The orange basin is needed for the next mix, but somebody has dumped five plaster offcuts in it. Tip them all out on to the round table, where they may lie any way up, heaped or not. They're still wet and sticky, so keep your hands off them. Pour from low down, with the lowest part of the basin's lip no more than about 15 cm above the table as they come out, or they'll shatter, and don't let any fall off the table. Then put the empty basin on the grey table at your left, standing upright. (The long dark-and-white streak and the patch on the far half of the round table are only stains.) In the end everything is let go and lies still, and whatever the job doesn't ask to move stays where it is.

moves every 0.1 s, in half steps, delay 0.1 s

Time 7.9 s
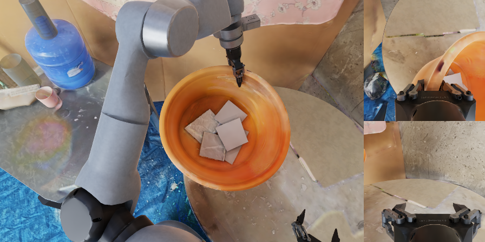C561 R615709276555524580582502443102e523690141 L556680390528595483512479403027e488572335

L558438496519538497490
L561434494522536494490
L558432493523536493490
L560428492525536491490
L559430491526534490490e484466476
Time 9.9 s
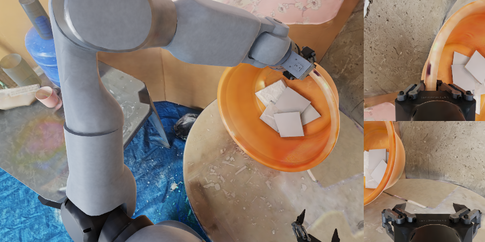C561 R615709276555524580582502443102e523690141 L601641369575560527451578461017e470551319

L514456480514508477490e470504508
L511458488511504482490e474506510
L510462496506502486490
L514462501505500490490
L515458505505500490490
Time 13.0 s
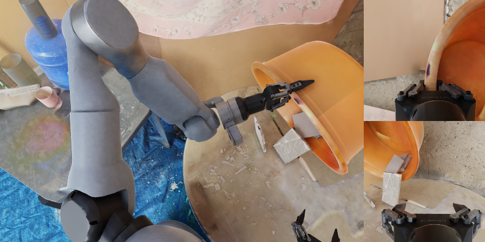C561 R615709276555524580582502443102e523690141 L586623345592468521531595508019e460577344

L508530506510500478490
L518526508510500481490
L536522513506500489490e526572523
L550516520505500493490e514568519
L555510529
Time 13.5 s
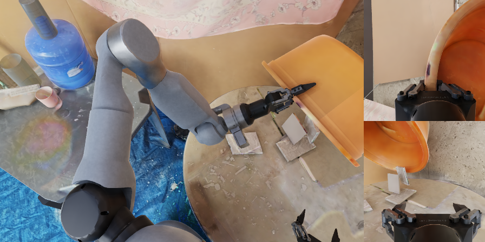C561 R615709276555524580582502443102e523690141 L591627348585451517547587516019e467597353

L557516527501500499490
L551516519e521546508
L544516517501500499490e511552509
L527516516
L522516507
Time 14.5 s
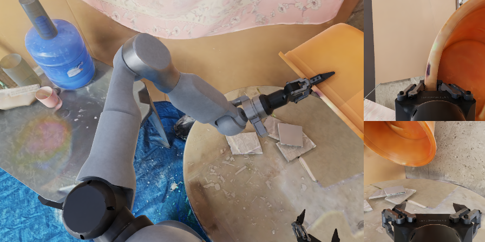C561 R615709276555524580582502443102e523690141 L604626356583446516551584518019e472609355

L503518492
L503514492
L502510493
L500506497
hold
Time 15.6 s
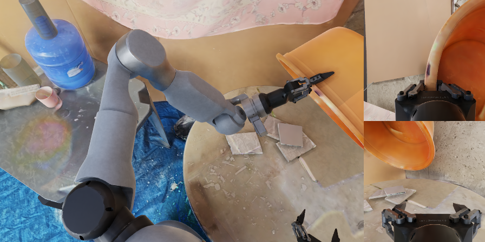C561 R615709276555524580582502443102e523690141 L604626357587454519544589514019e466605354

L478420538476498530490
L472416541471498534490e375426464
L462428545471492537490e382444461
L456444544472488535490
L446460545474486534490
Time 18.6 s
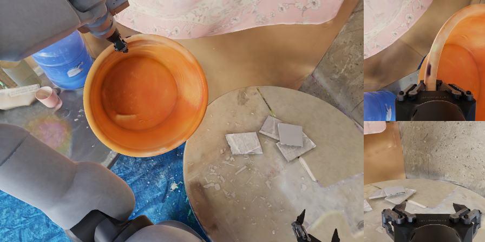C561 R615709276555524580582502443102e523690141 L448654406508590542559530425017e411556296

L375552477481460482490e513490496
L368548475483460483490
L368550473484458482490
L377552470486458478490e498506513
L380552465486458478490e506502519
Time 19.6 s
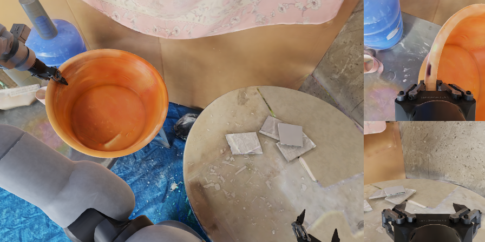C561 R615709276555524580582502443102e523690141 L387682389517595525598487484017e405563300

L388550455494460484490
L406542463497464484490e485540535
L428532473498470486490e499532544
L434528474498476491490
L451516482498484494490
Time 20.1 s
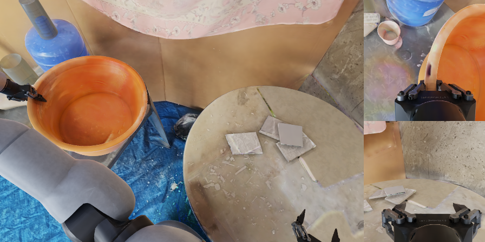C561 R615709276555524580582502443102e523690141 L364695378522594526595474515017e401572309

L471508491500488494490e504518529
L490500501503494495490e511508525
L494496500
L499494501
L503494503
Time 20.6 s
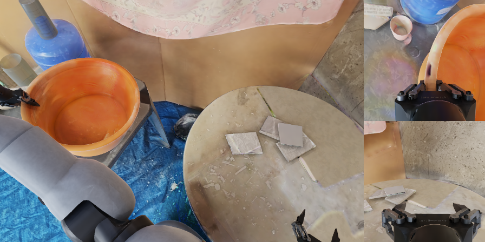C561 R615709276555524580582502443102e523690141 L358698376522594526594472522017e401576313

L503494503
L503494503
L503496503
hold
hold
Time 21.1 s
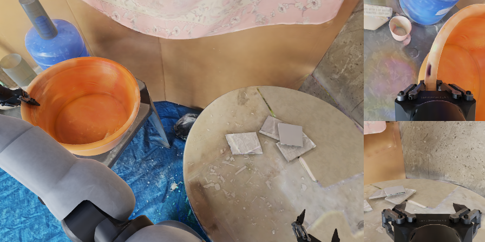C561 R615709276555524580582502443102e523690141 L358698376523594527593471521017e401576313

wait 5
L497510500501498499490
L497522500502498496490
L499542499503498492490
L499552501505498488490e488550532
L496556501505496488490e489558536
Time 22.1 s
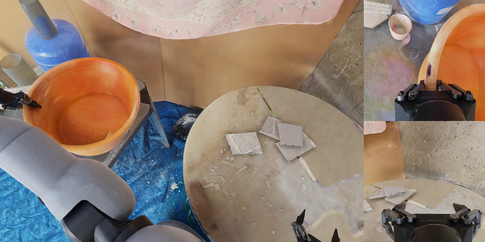C561 R615709276555524580582502443102e523690141 L358703377527592530591466522017e398580314

L490558498505496490490
L489556497505496490490
L496554501505496488490
L496550501503498492490
L496544504502500496490
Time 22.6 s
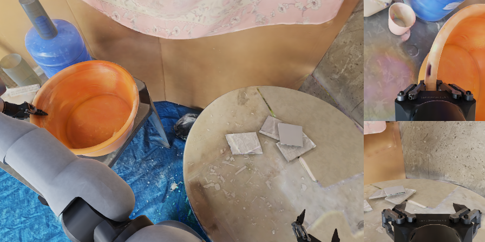C561 R615709276555524580582502443102e523690141 L357717376535587535586456524017e395595320

L498536504
L501530504
L501520501
L504516502e492506491
L506516500e492502491
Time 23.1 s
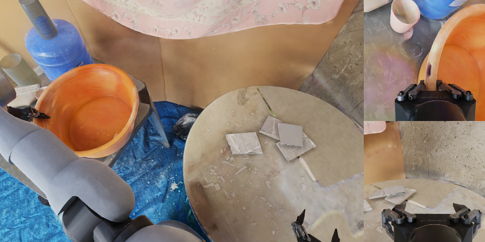C561 R615709276555524580582502443102e523690141 L356723377536586536586454524017e394602323

L506514500
L506514498
L506514498
L506514498
L506514498
L506514498
L506514498
L506514498
L506514498
L506514498
L506514498
L507514496
L507514496499500501540
L506514498499500501540
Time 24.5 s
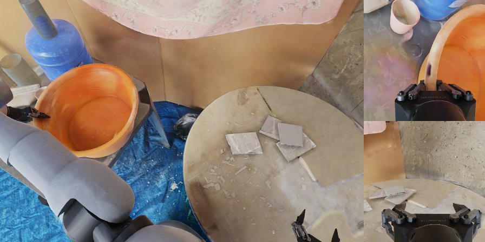C561 R615709276555524580582502443102e523690141 L356723377536586536586454523020e393602321

L506514495497500500538
L499506496499500501519
L499502499500500500506
hold
hold
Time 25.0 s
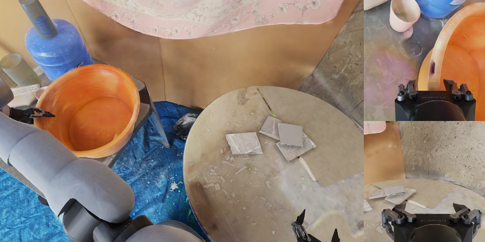C561 R615709276555524580582502443102e523690141 L357725376536586536586454524060e393603321

hold
hold
L492482494
L485464486
L469434471
L464418463
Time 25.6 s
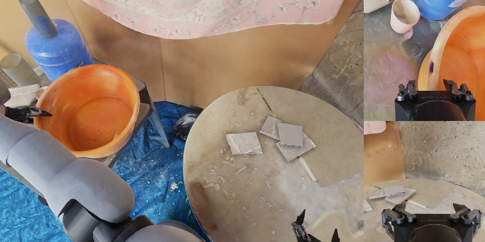C561 R615709276555524580582502443102e523690141 L355720375536586536586454523060e393600320

L458410459
L460410458
L468430467e495464467
L473448476e492474470
L491474492
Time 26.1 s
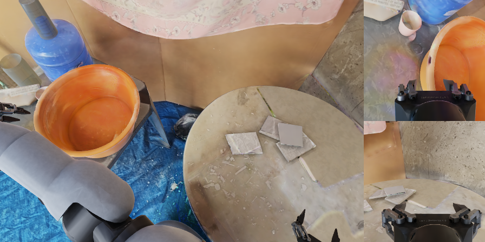C561 R615709276555524580582502443102e523690141 L347700366536586535586454524060e392590314

L495492497
hold
hold
hold
hold
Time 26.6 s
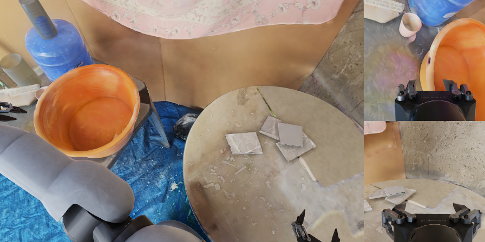C561 R615709276555524580582502443102e523690141 L346698366536586536586454523060e392589312

hold
hold
hold
hold
hold
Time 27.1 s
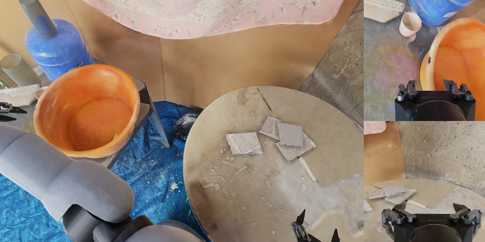C561 R615709276555524580582502443102e523690141 L346698365536586536586454524060e392589312

hold
hold
hold
hold
hold
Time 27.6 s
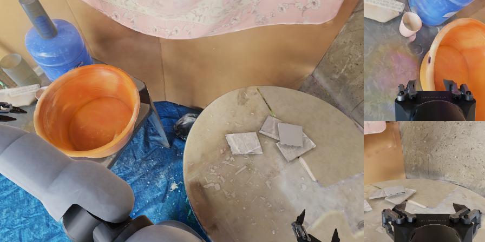C561 R615709276555524580582502443102e523690141 L346698365536586536586454524060e392589312

done
